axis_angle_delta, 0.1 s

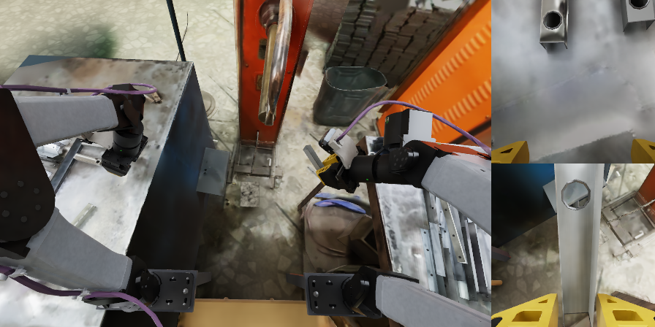R 272 -177 75, 35 53 -77, 81 -59 -4, 19. L 315 361 30, 2 52 -85, 97 -20 -10, 55. Camera 48 7 539, 45 2 -89, 2 -100 -1

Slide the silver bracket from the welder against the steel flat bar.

right position: 1.0 4.4 0.9; rotation: 0.58 -0.74 0.33 11.4; gripper: 1.2
left position: 1.2 -2.4 2.0; rotation: -0.92 -0.37 -0.13 8.8; gripper: 5.5
